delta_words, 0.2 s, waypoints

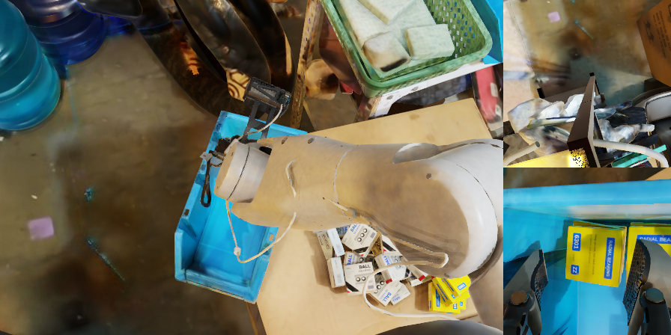R -10 936 387, -8 84 54, 92 27 -28, 59. L -375 542 183, -1 83 56, 100 3 -3, 121. Camera 1016, 0 94 35, 100 0 0

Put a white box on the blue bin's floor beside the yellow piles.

R up 9 near 1 tipaway 0 open 1
